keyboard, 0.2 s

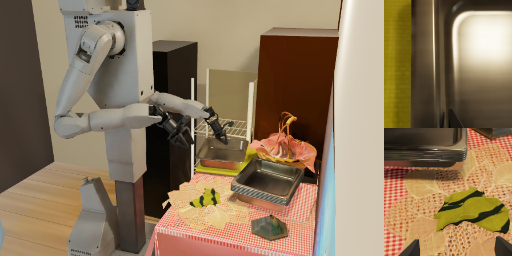R -13 660 1585, 71 62 -34, -44 1 -90, 59. L 207 845 2052, 52 84 -18, -26 -4 -96, 3. Base. Camera 900, 0 34 94, 100 0 0

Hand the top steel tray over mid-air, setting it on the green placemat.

R> a1 f1 s1 L> d5 f2 x3
